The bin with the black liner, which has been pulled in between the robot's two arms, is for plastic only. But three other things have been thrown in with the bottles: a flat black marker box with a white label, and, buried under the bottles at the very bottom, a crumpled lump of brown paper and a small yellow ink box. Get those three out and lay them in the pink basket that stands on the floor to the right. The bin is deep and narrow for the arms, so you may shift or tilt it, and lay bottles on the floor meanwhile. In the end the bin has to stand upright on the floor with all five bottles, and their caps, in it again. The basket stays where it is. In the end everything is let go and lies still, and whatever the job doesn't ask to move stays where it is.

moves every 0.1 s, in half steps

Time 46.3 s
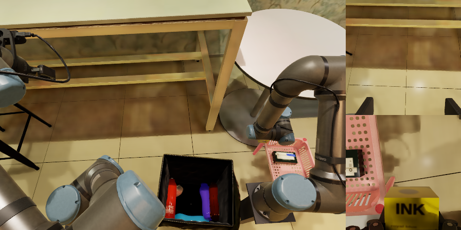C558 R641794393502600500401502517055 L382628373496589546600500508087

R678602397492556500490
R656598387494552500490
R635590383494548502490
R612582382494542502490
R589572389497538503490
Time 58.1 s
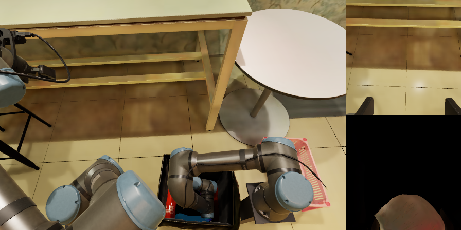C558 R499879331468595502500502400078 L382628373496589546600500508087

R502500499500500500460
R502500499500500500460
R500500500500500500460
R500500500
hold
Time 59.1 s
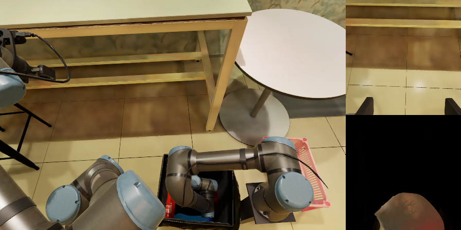C558 R505877331479598500500500400076 L382628373496589546600500508087

R516490499499500490490
R518490499498500488490
R521490500498500488490
R527488500499500484490
R527486500499500484490
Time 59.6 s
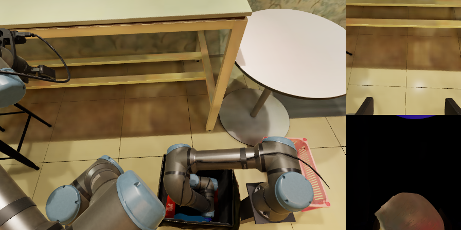C558 R512876330490599499500499400076 L382628373496589546600500508087

R527486498499500484490
R518490499499500490490
R521450494
R528410489501500497490
R531376486
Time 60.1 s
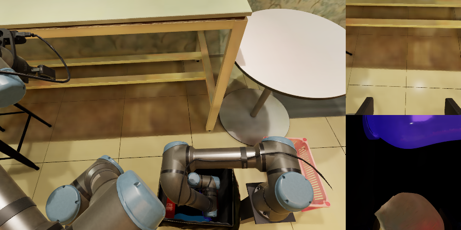C558 R519864329497600499500499400076 L382628373496589546600500508087

R526376490503500497490
R519374492505502496490
R515374493505502496490
R509374495505502496490
R507372496505502496490
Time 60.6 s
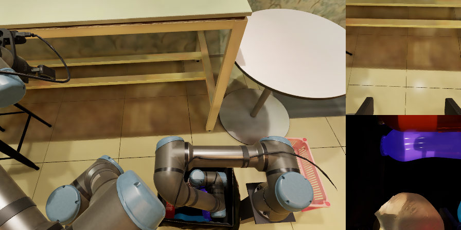C558 R524836327501600503499503400076 L382628373496589546600500508087

R502372499507502496490
R500372500509504495490
R499372504509504495490
R497372505507504496490
R495372510507502496490
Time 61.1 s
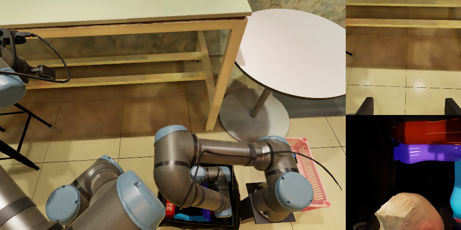C558 R525807328506599509496509400076 L382628373496589546600500508087

R491372511507502496490
R490372514508502498490
R490372516506504500490
R491372518507504502490
R491372519506504505490
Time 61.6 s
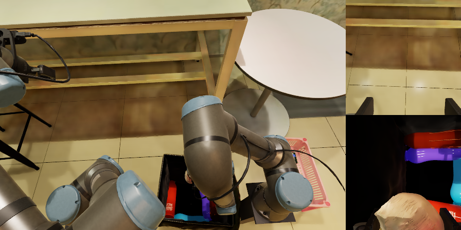C558 R523777331508599514494514401076 L382628373496589546600500508087

R491374526504502507490
R492376528503502510490
R495376533502502514490
R497376532501502518490
R503380537498500528490
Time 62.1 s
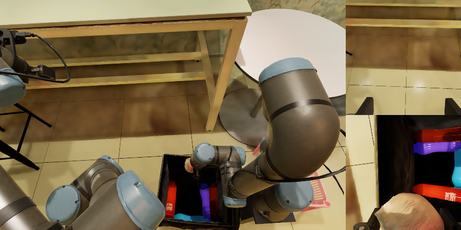C558 R523749338498599516491515402076 L382628373496589546600500508087

R505382538496500535490
R508428525495500525490
R501468510497500511490
hold
hold
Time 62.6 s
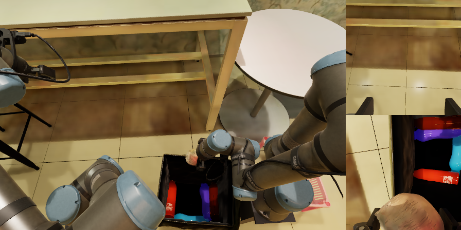C558 R524737342485598513490512401076 L382628373496589546600500508087

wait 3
R499500504500504500490
R505504517500512500490
R515512535500524500490
R526518557499538498490
R535526573497552499490
R551532589497564499490
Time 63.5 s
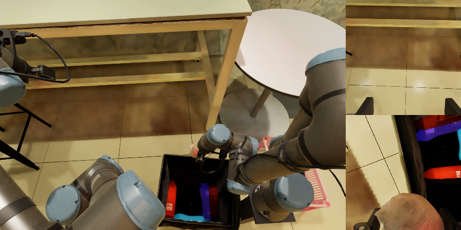C558 R528741353490598516464511408076 L382628373496589546600500508087

R567540601498574501490
R584548610498584501490
R604556614498592501490
R627564614498600501490
R649570609500606500490
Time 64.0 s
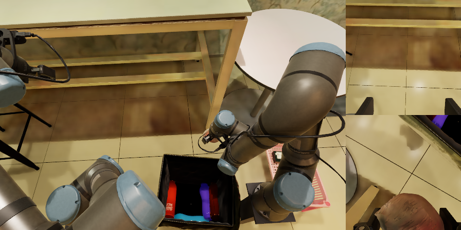C558 R551753378501598518412510454076 L382628373496589546600500508087

R671580600500612500490
R692586585502614499490
R708594563502618499490
R721598538504620499490
R731604510505622496490
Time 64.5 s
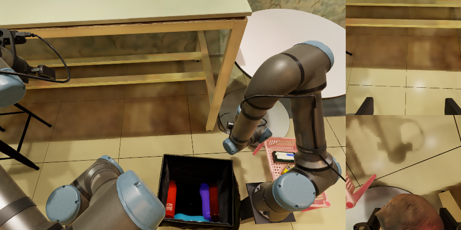C558 R597774394516598511411510544076 L382628373496589546600500508087

R735606482505620496490
R732608451505618494490
R723606423505616494490
R707606396506612492490
R687602375506608492490
